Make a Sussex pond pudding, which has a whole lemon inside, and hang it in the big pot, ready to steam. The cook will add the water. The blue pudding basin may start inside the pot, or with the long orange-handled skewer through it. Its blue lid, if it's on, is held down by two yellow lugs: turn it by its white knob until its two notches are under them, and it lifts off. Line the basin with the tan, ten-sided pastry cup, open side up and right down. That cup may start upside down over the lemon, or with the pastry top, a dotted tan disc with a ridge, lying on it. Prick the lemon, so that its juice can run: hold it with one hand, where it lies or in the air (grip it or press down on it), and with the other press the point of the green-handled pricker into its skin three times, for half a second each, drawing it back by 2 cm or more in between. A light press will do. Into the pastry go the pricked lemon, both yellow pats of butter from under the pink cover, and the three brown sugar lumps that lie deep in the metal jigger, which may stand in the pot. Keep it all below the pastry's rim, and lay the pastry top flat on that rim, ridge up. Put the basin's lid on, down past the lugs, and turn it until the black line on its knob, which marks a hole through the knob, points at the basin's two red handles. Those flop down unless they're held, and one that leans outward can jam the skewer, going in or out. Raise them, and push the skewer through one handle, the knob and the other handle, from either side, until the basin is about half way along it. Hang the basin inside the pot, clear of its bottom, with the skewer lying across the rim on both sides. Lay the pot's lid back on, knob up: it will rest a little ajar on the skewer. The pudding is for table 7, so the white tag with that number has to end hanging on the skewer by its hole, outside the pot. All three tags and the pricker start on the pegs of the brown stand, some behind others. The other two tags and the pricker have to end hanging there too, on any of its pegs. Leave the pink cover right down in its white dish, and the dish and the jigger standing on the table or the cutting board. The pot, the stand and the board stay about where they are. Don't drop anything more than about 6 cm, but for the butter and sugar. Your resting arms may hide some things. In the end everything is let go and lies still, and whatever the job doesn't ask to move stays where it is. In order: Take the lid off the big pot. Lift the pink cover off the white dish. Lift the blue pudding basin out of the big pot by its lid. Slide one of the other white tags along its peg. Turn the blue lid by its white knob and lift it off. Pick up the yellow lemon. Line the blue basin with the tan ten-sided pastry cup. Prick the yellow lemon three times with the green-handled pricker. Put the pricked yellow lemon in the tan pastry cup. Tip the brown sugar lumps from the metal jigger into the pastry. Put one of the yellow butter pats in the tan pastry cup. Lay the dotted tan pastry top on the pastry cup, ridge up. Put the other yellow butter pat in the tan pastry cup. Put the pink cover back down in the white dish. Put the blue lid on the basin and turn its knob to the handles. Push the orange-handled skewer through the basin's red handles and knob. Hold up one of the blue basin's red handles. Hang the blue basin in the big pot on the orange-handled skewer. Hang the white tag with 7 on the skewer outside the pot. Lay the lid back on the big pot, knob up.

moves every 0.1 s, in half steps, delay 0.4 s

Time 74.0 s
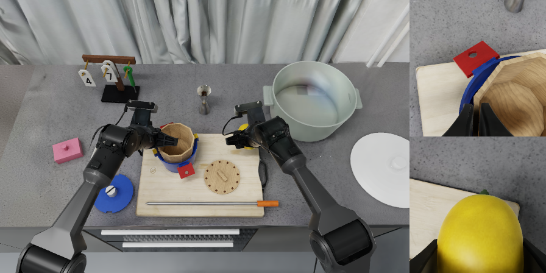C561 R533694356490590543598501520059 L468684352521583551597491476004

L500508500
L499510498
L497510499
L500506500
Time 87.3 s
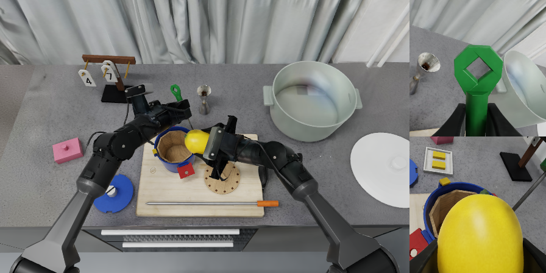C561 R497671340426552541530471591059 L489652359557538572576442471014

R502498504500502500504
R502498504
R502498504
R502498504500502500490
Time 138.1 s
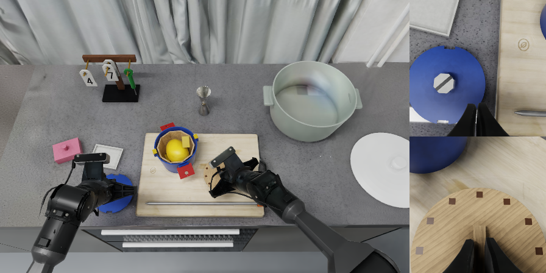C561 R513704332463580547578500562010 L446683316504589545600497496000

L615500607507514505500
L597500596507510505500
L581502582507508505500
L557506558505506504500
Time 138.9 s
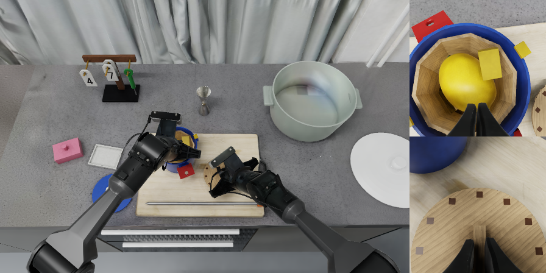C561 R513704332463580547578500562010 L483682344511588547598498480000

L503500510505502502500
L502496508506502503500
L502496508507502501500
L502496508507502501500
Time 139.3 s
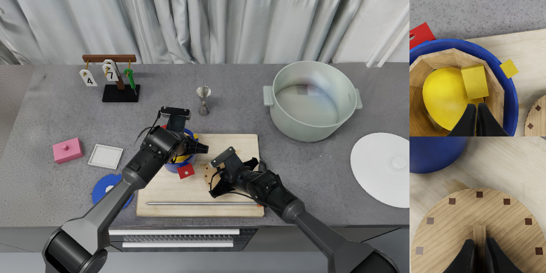C561 R513704332463580547578500562010 L485685346511588545598499479000

L502496508507502501500
L500498504
hold
hold
hold
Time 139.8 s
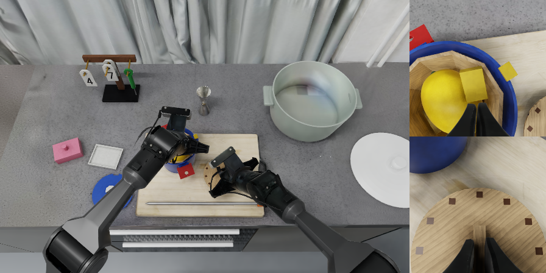C561 R513704332463580547578500562010 L486685347511588547598499479000

hold
L499496498
L500496500
L500496500
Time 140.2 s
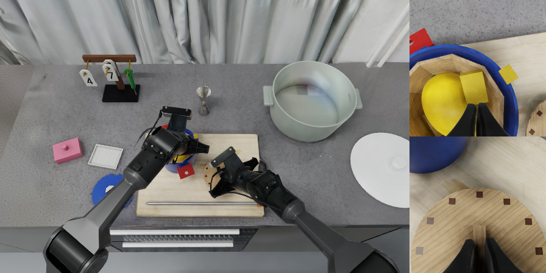C561 R513704332463580547578500562010 L486685348511587548598500478000

L500496500
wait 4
L502510508503496501500
L506524515504492500500
L507532519506490499500
L507538519504490498500
L507538517500494500500
L504534516
L503530514
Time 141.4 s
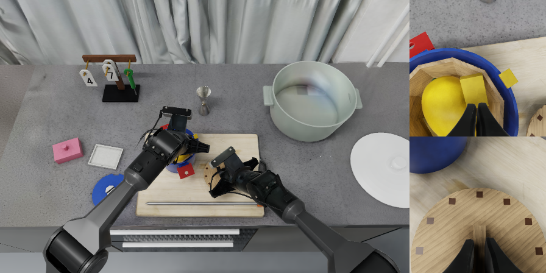C561 R513704332463580547578500562010 L486686349510585551598500481000

L500530513
L498526510
L497520508
L495518503
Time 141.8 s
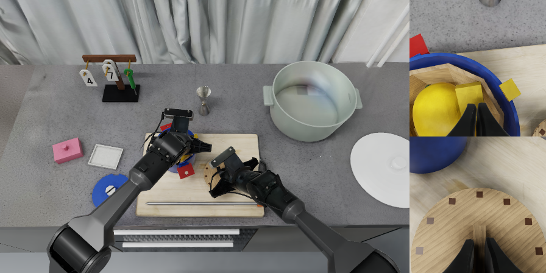C561 R513704332463580547578500562010 L487689351510585552598500482000

L495520496
L495522494
L497518490
L498512492
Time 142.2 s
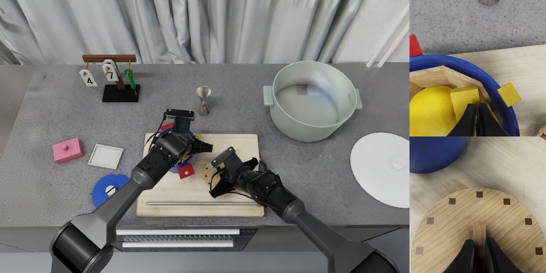C561 R513704332463580547578500562010 L488691351510585552598500482000

L498508496
L495492498
L492476497500500500500
L484466495498504501500
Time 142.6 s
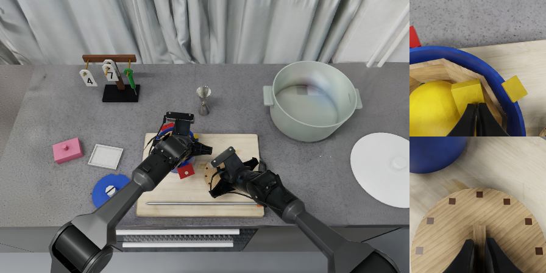C561 R513704332463580547578500562010 L487694350509585551598500483000

L478458493498506501500
L477464491496506502500
L477470494496506502500
L484482495
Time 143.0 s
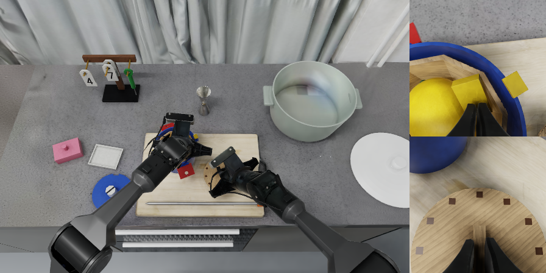C561 R513704332463580547578500562010 L487692350509585551598500482000

L492490497
L497496499
L497498499
L496498500
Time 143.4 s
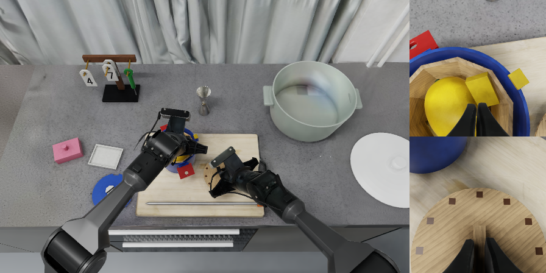C561 R513704332463580547578500562010 L484687349510586550598501478000

L496498500
hold
hold
hold
hold
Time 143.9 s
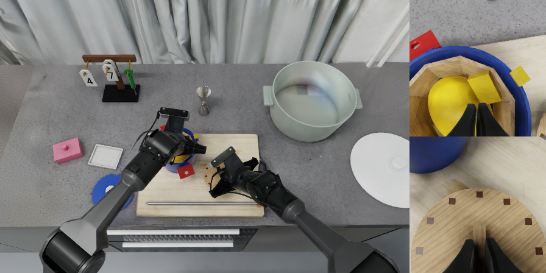C561 R513704332463580547578500562010 L484687349510586550597501478000

hold
L508502511498498501500
L518504522497496499500
L525510530496494500500
L526520532492494502500
L522526525492496502500
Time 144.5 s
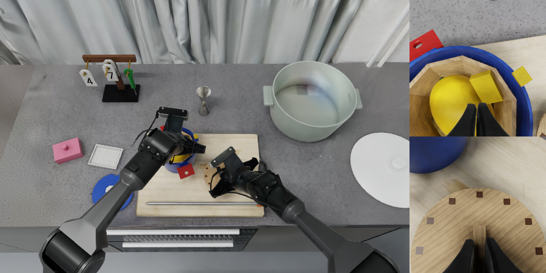C561 R513704332463580547578500562010 L483686349511586549598501478000

L516526517494496501500
L508524507
L504524503
L503518501
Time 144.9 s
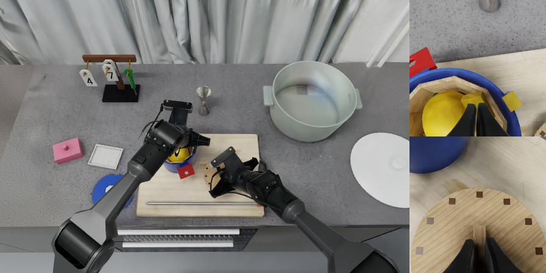C561 R513704332463580547578500562010 L487685354510587549598500480000

L503516501
L500520500
L496524497
L494528497
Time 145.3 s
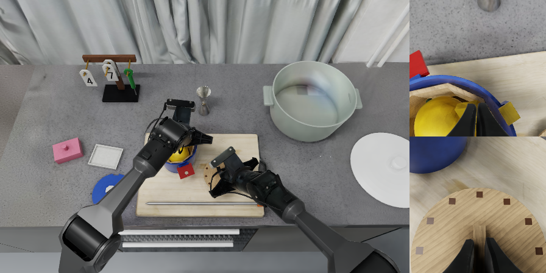C561 R513704332463580547578500562010 L488688355509588548598500481000

L492524497
L492518497
L491518496
L494512497
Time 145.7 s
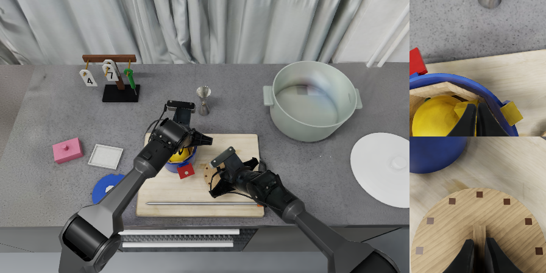C561 R513704332463580547578500562010 L487691355508588546598501481000

L496506497
L495490494
L491478487
L484472479503502501500
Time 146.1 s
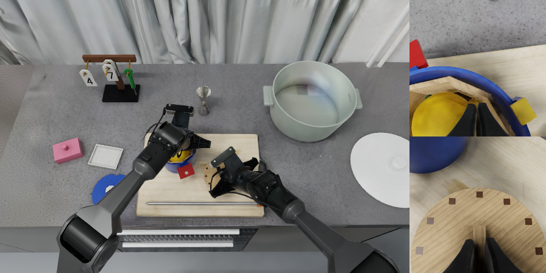C561 R513704332463580547578500562010 L486693354508588546598501481000

L480472474504504500500
L477478474504504500500
L479488477503504501500
L486496487
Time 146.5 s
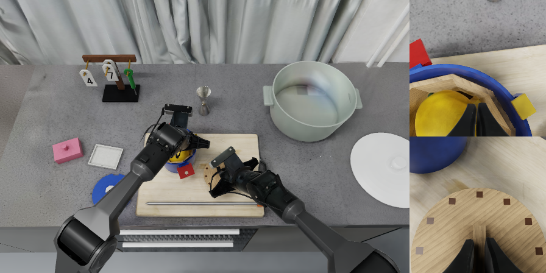C561 R513704332463580547578500562010 L486690353509587548598500481000

L495504496
L499508498
L502510499
L502510499
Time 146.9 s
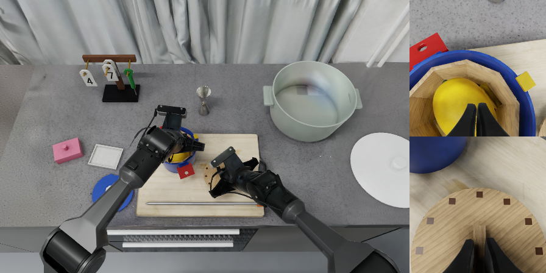C561 R513704332463580547578500562010 L482685349510586549598500479000

L501510502
L501508502
L501504502
hold
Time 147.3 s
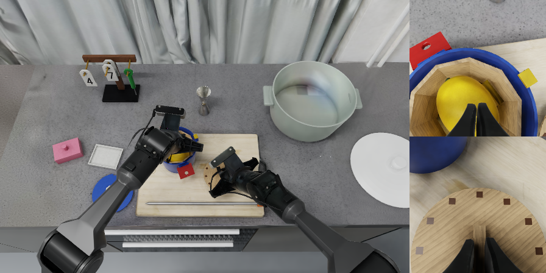C561 R513704332463580547578500562010 L482685349510586549598500479000

hold
hold
R496472500 L478490500500498500536
R492446502 L453480500500494500536
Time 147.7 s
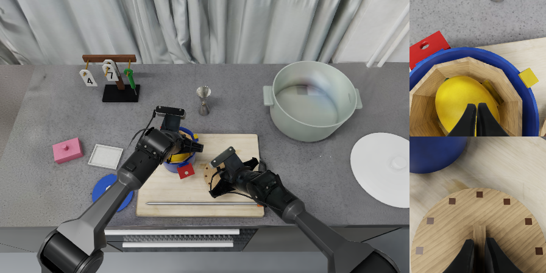C561 R513704332463580547578500562010 L482686349511586550598500479000

R487400505500498500500 L410466500497484499526
R479366504 L374458500496478500507
R462358509503494501500 L349470500494474501500
R447370514503494501500 L339484498492472502500
R415416527501490502500 L337498499491472500500
R392454539500488500500 L337508499491472500500
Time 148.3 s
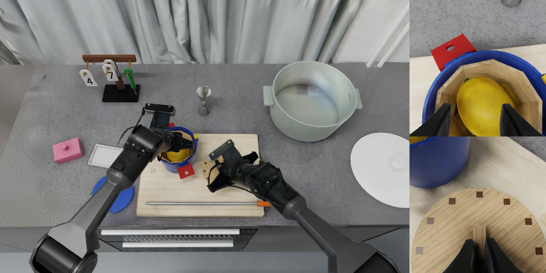C561 R511691334463580546578500562010 L470681350508586550599499486036

R384482542500488500500 L342518499490472498500
R388494540501490502500 L342524499488474499500
R412496530503492501500 L346536499487474498500
R432492522503494501500 L350548502485474497500
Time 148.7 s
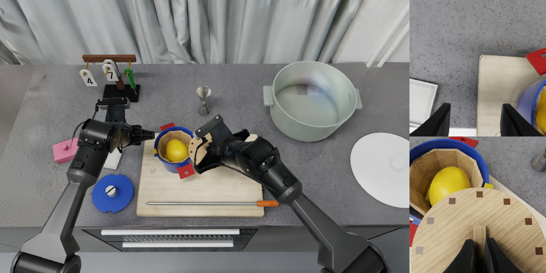C561 R500674339460579547576500565010 L445678351500587550600499501036

R460490510 L362556504482476496500
R479490499 L375556507484478495500
R492490493503498501500 L400544507487484496500
R497486490 L421534508491486496500
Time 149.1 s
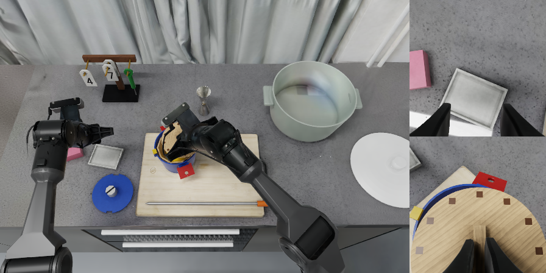C561 R481677348458580543572501569010 L413681351491589545598500520036

R498488492 L451524505493490495500
R498490492503498501500 L471518504495494494500
R498482492 L490510503495498496500
R498476492505498504500 L501504502
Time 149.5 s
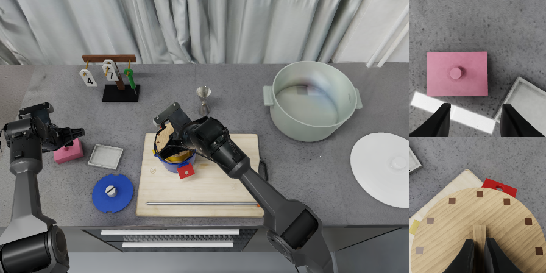C561 R479680349459581542572501569010 L395688351487592537595501531036

R499472489505498504500 L505502502
R499470489505498504500 L505502502
R499470489505498504500 L507504501
R499470489505498504500 L506504499
